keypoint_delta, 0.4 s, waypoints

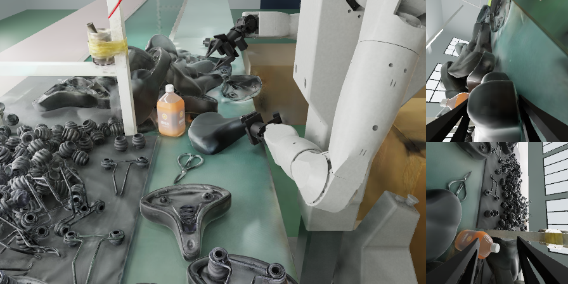R -4 394 1293, -61 49 -62, -56 -82 -9, 53. L 124 621 1239, -37 22 90, 38 92 -7, 64. Camera 682, 0 49 87, 100 0 0

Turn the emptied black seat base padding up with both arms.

R501509505504505506504516505 L500500503490467501517541497
